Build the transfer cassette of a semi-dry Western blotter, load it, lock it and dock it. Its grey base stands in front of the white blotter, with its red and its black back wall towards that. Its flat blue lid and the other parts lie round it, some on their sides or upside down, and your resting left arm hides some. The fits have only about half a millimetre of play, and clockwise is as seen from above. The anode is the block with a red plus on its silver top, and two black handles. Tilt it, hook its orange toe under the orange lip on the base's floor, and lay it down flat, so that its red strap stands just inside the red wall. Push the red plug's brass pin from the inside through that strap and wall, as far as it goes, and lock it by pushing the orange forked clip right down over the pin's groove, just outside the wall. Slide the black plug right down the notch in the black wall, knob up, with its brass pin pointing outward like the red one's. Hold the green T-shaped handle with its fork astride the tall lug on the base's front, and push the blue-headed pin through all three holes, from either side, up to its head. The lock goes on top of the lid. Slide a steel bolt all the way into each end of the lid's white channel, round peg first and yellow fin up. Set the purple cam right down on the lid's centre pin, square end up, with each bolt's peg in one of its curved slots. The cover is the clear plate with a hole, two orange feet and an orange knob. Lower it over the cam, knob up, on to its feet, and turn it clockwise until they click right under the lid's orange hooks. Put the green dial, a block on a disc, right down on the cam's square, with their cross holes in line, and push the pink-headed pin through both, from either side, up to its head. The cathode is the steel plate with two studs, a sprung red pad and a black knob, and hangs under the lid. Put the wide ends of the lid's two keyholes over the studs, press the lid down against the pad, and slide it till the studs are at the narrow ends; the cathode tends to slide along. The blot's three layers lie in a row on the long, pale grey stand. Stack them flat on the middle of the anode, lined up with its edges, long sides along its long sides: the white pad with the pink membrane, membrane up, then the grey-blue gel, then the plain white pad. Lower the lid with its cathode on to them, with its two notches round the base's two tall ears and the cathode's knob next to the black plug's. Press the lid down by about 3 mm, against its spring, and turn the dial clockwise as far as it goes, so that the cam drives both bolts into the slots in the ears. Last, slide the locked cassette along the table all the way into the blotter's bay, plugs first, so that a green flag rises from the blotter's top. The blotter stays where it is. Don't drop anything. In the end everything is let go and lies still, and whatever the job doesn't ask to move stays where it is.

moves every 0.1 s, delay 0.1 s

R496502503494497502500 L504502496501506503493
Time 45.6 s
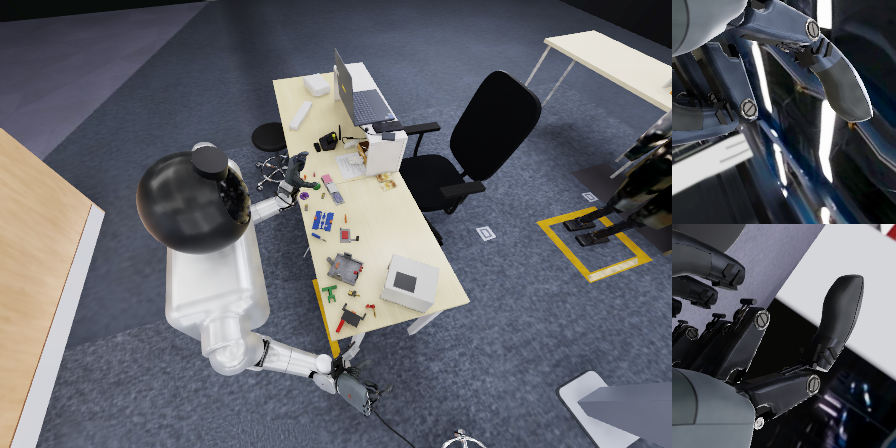C556 R534734265591523535541432439102e434728280 L477675426595469490522584450102e393721400

R493504507488494503500 L508503492501512507493
R494504505490495503500 L506501493501509506500
R494504505490495503495e489500476 L505502492502509505500e492504531
R492504506488494503495e488499472 L507504490502512507500e491504537
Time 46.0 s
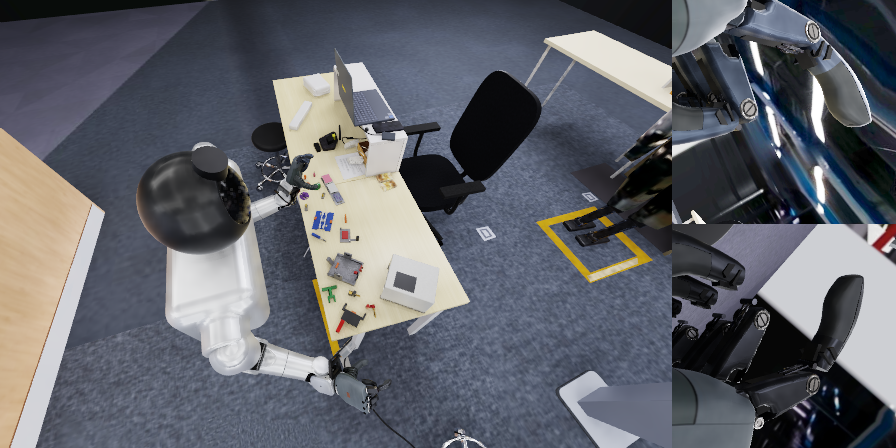C556 R532735268588530537546426451102e432727277 L479676424595477478509585448098e391721404

R492504502488494503500 L506504492503510506500
R492504504488494504500 L505504492502508506493
R491505508485492504500 L506505490502510508493
R491505507486493504494 L505506489503510508500
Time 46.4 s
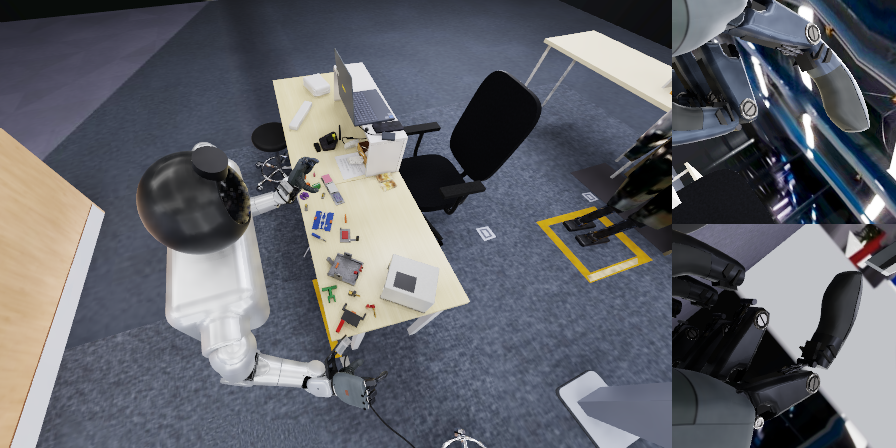C556 R529736270582541539554421469100e428727269 L482678420593488464492586450092e389722414

R492505505488494504494e491496479 L504507490504509508500
R493504505489494503500e493496479 L504507490503508508500e497499522
R492504505487493503500 L503508490503508508493e497498522
R491505507486493504500 L502509490504508508493
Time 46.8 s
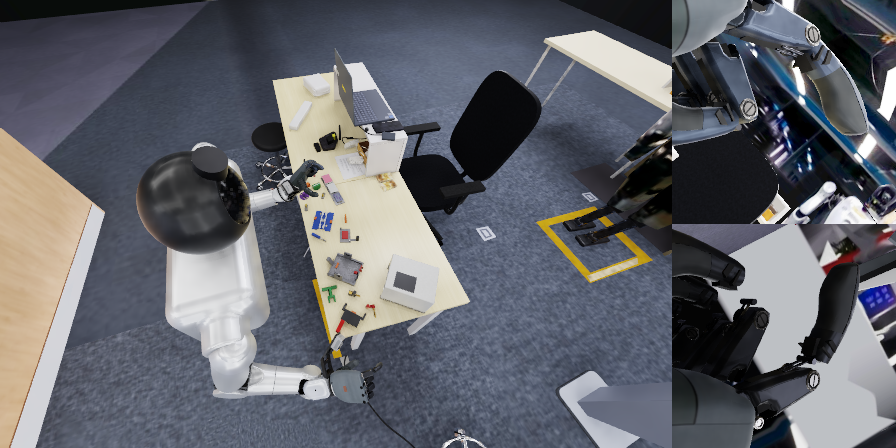C556 R526738273577552538559420489093e424725262 L484682416588500452476586456089e388722420

R493504505490495503500 L501506493503506506500
R495503504492496502495 L501507493503505506500
R494503505490495503495 L501509492503506507500
R493503505490495503500e496494481 L501510491504507508500
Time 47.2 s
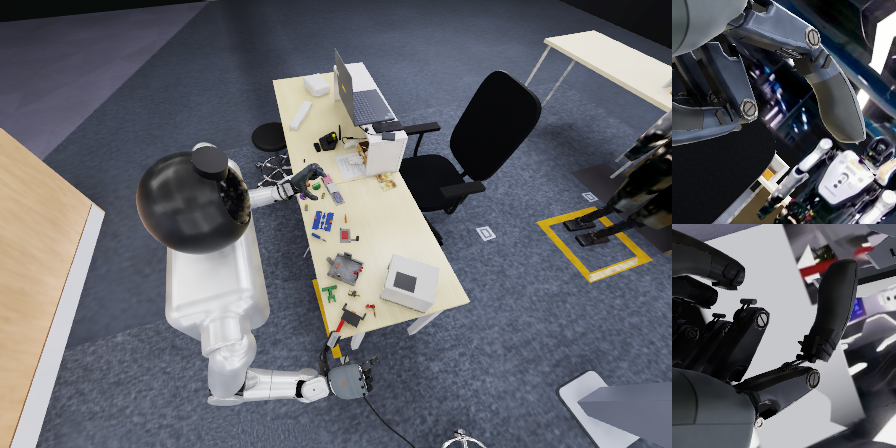C556 R523739276572561535563422506090e422724258 L485686413583512445463585462084e386721425

R495502503493497502500e498495482 L500507494503505506500
R495503503491495502500 L499507495503504505494
R494504506489494503500 L499510493503505507494
R494504505490495503500 L499510493503505507500
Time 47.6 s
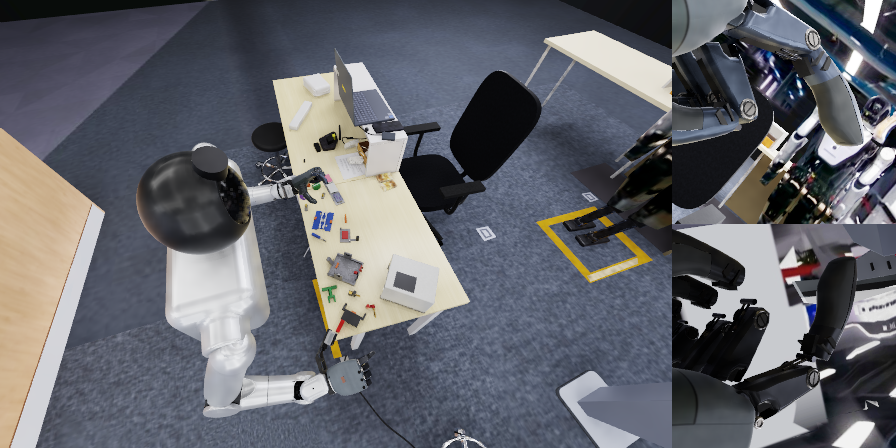C556 R521741278567567531565426520089e421722252 L485689410577522440452582469079e386721429

R494503505491495502495 L498510494504505507500
R494503505491495502495e499494483 L497511494504505508500
R494503505491495503500e500493481 L497512494504505508500
R495503503491496503500 L498510494504504506500
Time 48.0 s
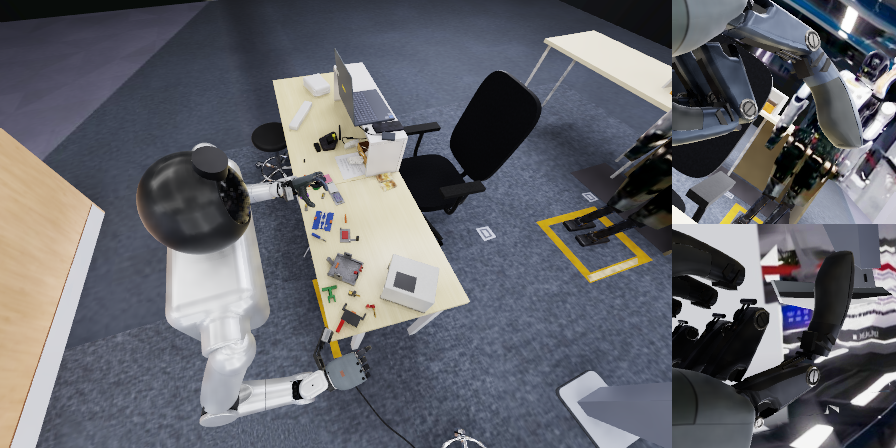C556 R519742280563573526565432534084e420721248 L484694408569534436441577477078e385720433

R495502503492496502500 L497510495504504506495
R494503505491495502500 L496512495504504507495
R494503505490495502500 L496513496504504508500
R495502504493496502500e503494484 L496510496504503506500
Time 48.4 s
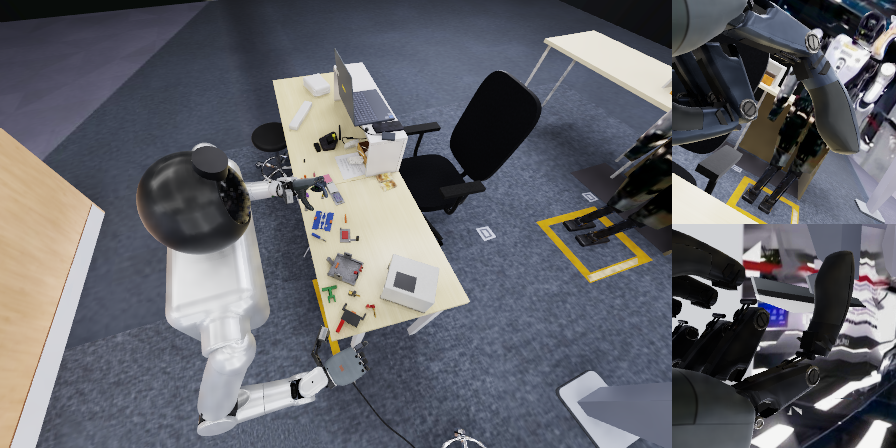C556 R517743282559578520565440546084e421719244 L483699406562544435432572484073e384719436

R495502504493496502494e505493482 L496509497504503505500
R495503503491495502494 L495512497504504507500
R495503504491495502500 L494513497505504507500
R495502504492496502500 L495511497505503506500
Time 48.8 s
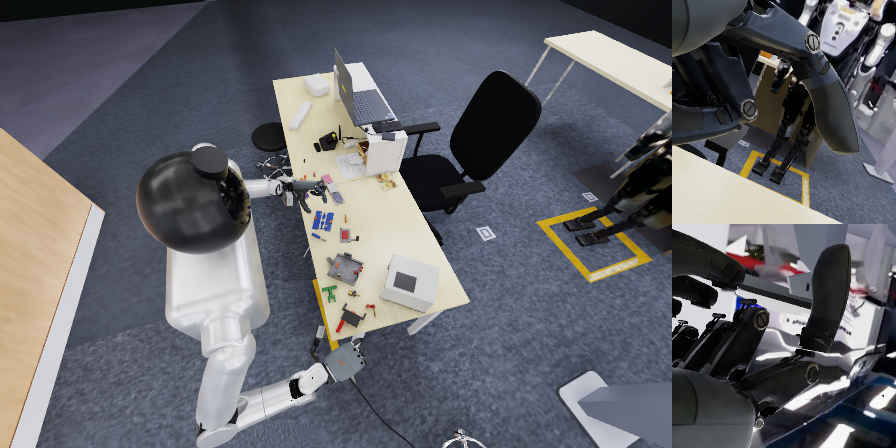C556 R515744283555582514563447557078e422717238 L481704405554553435425565491073e383717439

R495502504492496502500 L494511498504503506500
R495502504492496502500e508493483 L493512499505503507500
R495502504492496502500e511491480 L493513499505503507500
R496502503491495502500 L493513498505503507500
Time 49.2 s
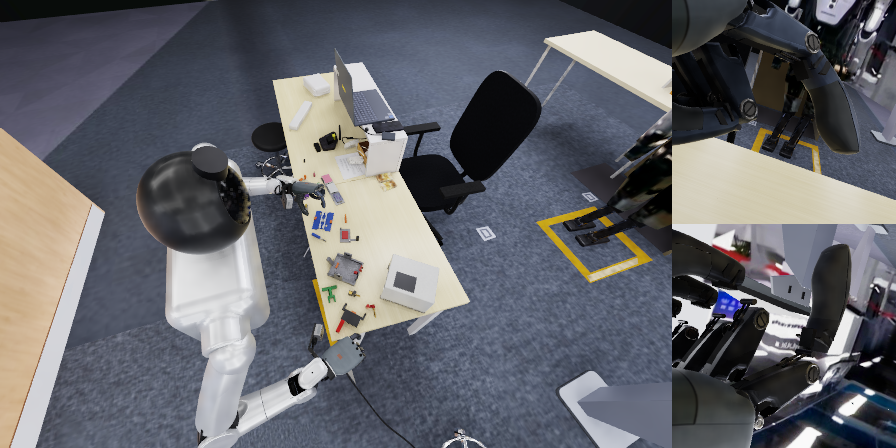C556 R513745285552585507562456565078e423715235 L479709404546562437419558499073e382716442

R497501502495497501500 L495509498503502505500
R497501503495497501495 L495508499503502504491
R496503505492496502495e515492482 L493510500504503506491
R496502506491495502500e520489478 L492512501505503507500
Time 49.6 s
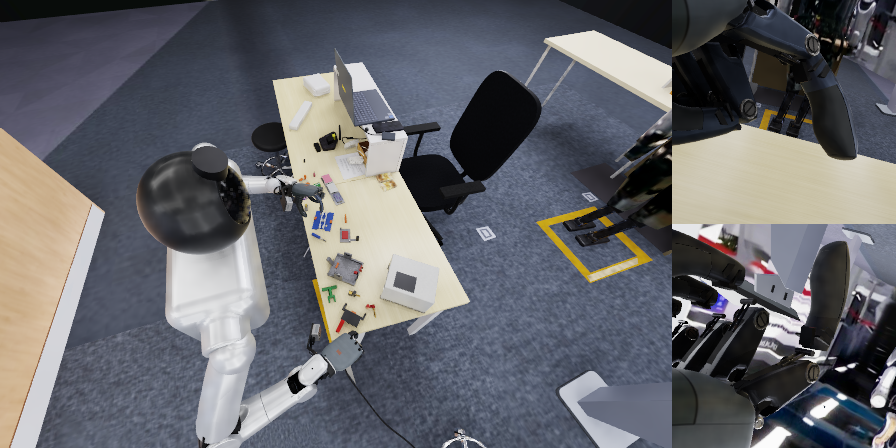C556 R511747287549587502560465572074e426713231 L477713404538569439414551504065e381715444

R497500503491495501500 L493510501504502505500
R497500503492496501500 L492510501504502505500
R497501504493496502500e518492487 L491512501505503506500
R497501504493496501500e522490484 L491512501505503507500
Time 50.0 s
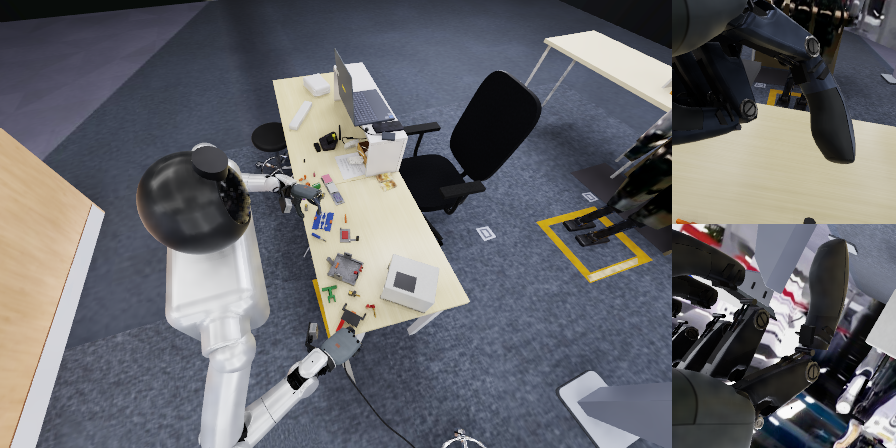C556 R509748289546588494556476579073e432711225 L474718405530576442411544510063e380714447

R499500502492496500500 L491512501505502506500
R499500503494496501500 L493509501504502504500
R498500504494496501495e520493491 L492509502504502505493
R496501504492496501495e525491489 L491510503505502506493
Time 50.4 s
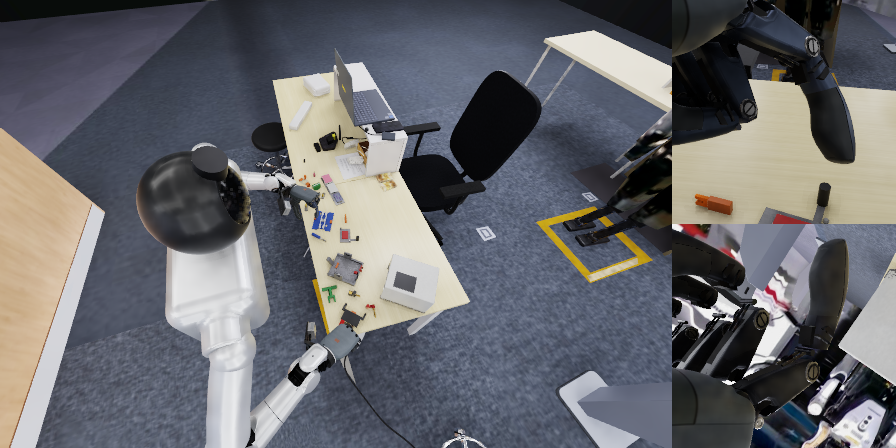C556 R507749290545589488553485584072e439708222 L471722405523581446408536515061e380712449

R498500503491495501500 L490511503505502506500
R499500504492496501500 L490511503505502506500
R498500505493496501500 L490510504505502506500
R498500505494496501500e524494496 L490510504505502506500
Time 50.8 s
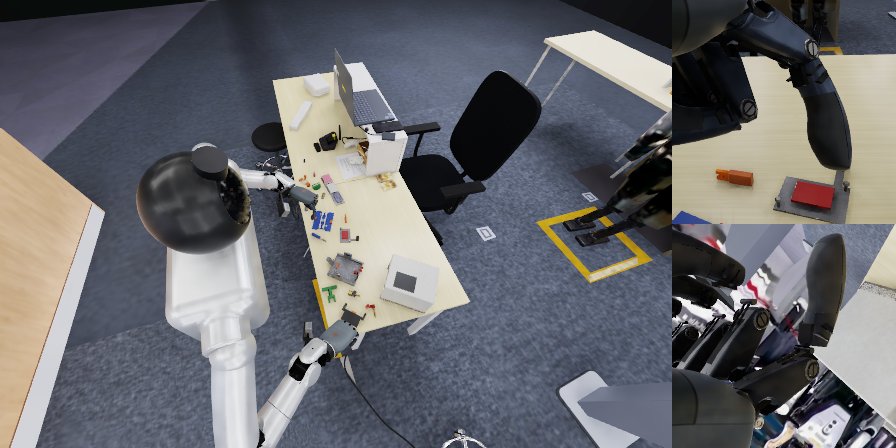C556 R505750292543588480548497588068e446707219 L467727407514587452406526520056e379710452

R498500504494496501500e527492495 L489510504505502506500
R502499501492496500500 L489510504505502505500
R500500503493497501500 L490510504505502505500
R499500505494497501495e519498501 L490509505505502506500
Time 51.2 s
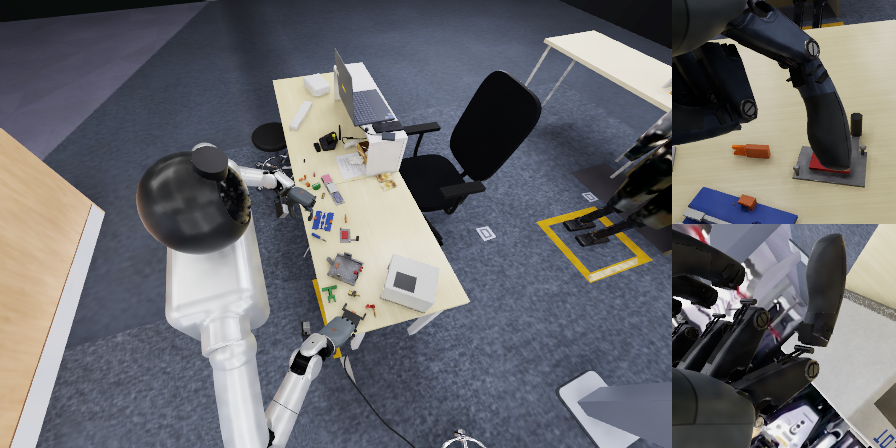C556 R503751293542587473543507590068e454705219 L463731409506591458404517523056e378709454

R498500506495497501495e521496501 L490508505505502505500
R503498503495497499500 L491507505505502504500
R501498503495497500500 L491507505504501504500
R499499503495497501500 L492507505504501504500
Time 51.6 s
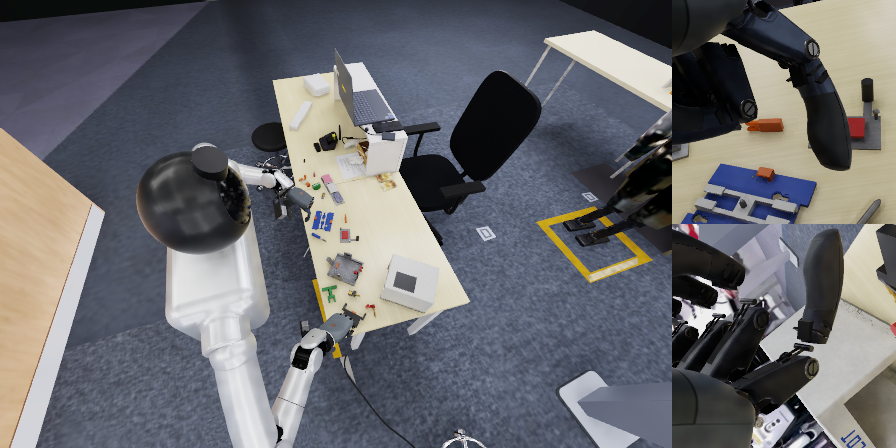C556 R502751294541585468539516591063e460705220 L460734411499593464404509526056e377707456

R499499504497498500500e516496502 L492506504504501504500
R499500504498499500500e517494501 L494504502502501503500
R504498501497498499500 L495504502502501502493
R502499501497498500500 L494505503502501503493
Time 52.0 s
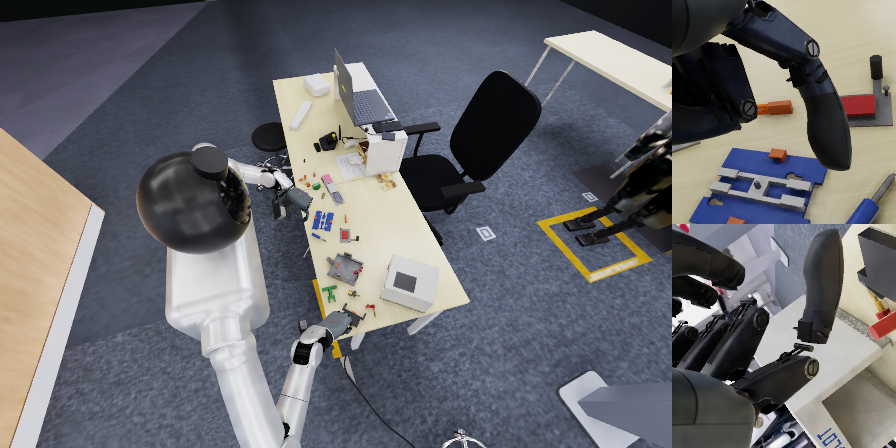C556 R501752296541584465536521591063e464705221 L457736412495595468404504528054e377706457

R500500501497499500500 L494505503503501503500
R499499503498499500500 L495504503502501502500
R499499503498498501500e513496502 L495503502502501502500
R499500503e514495502 L495504502502501502500
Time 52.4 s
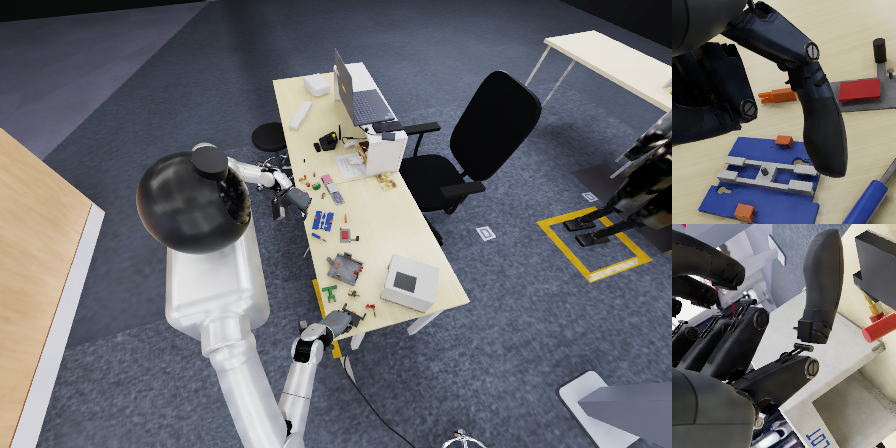C556 R500752296541583462534525591063e466705222 L456737414491595471404500529049e377705458

R505498500498499499500 L496503501502501502500
R502499500 L496503501
R500500501498499500500 L497502501501500501500
L496502502501501502500
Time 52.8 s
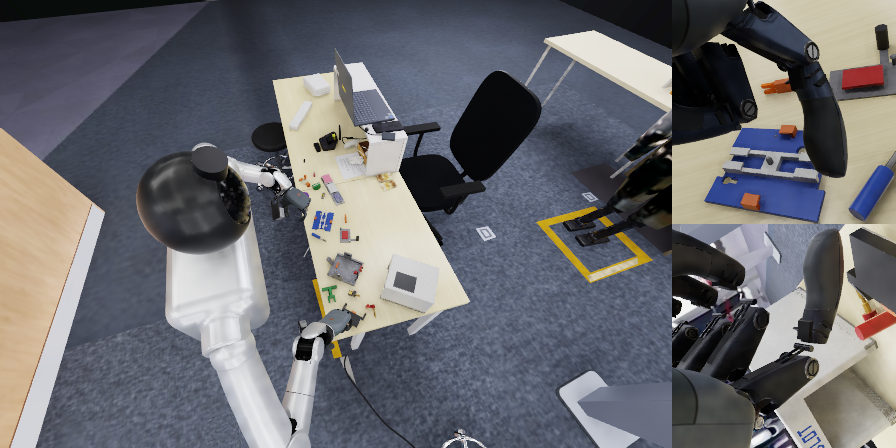C556 R500752296541582461533527591063e470704223 L454738414489596473404497529049e376705459

R500500502499499500500 L496502502
R499500502e509497502 L497502501502500501500
R499500502499499500500e510497502 L497502501
R503499500498499499500 L497502501501501501500
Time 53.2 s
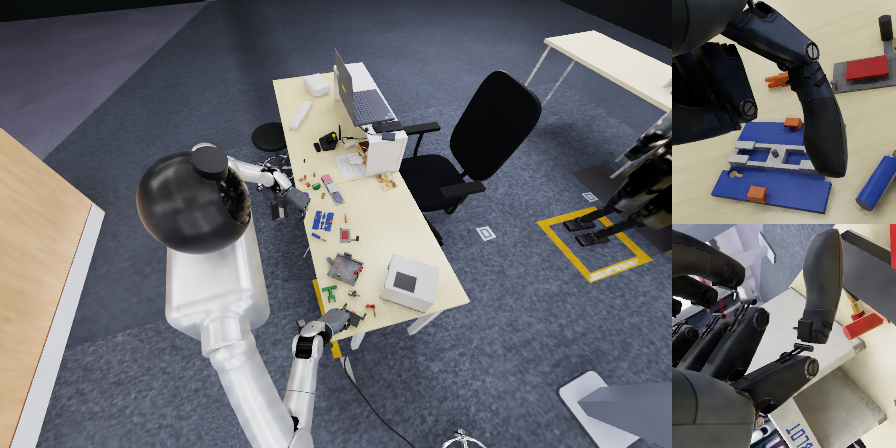C556 R500752297541582460531529591063e471704224 L453739415487596475404495529049e376704459

L497503501501501502500
R498501501498499501500 L497503502
R497501501497499501500 L497502502501501501500
R498501502 L497502502502501502500
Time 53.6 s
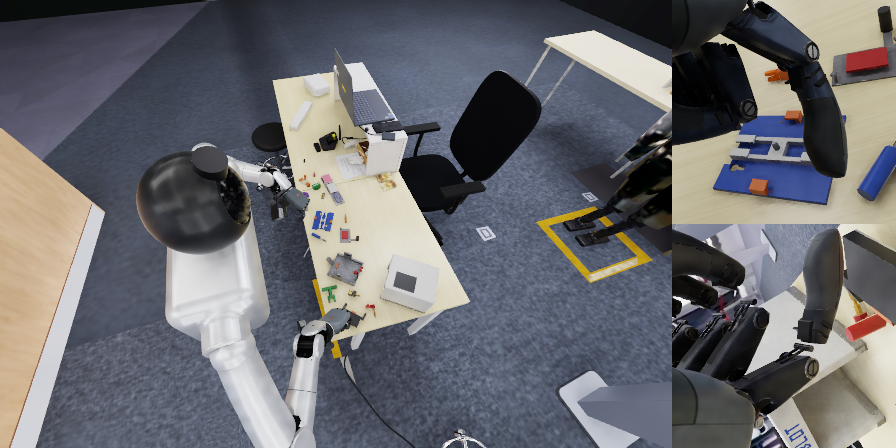C556 R500752297542581458531531590063e472703224 L452740416486596476405493530049e376704459

R499501502 L498502501
Re507497501
Re506497501
R502499498
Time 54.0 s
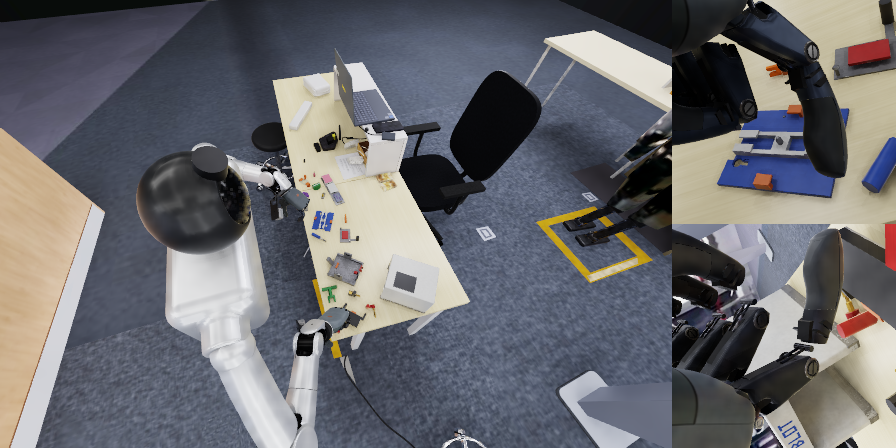C556 R499753298541581458530531590063e473703225 L452740416484596478405491530049e376704460

hold
R498501499
R498501500
hold
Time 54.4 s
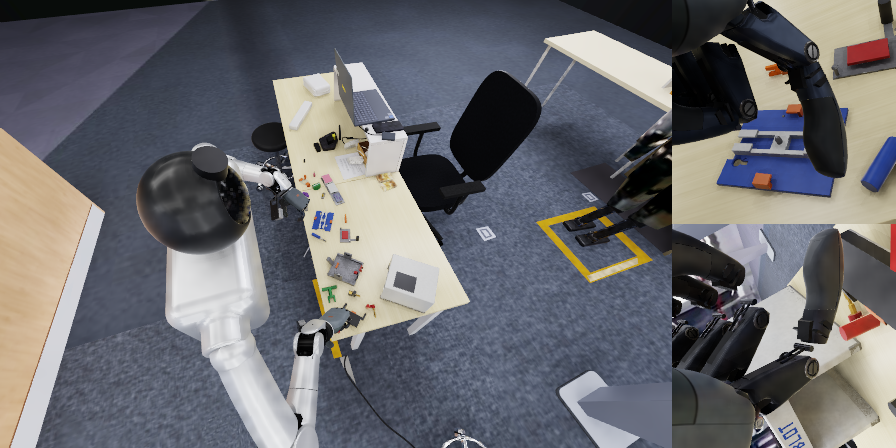C556 R500753297542580458530532590063e474703225 L452740416484596478405491530049e376704460

hold
hold
R504499504502501500500
R509498507504502499500
